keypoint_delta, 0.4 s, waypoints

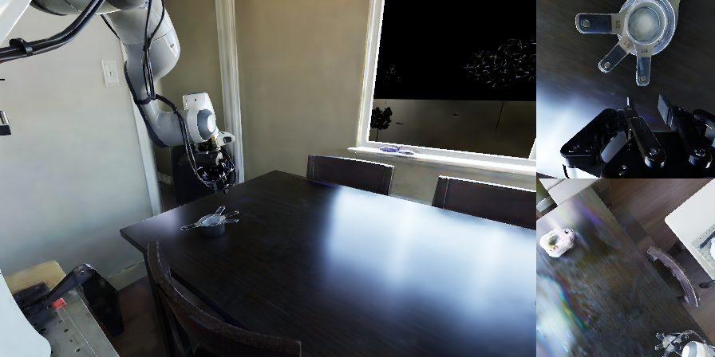R -180 351 881, 12 98 15, -95 7 29, 36. Camera 478, 0 33 94, 100 1 0

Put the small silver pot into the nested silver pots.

R494489487500501492491501493
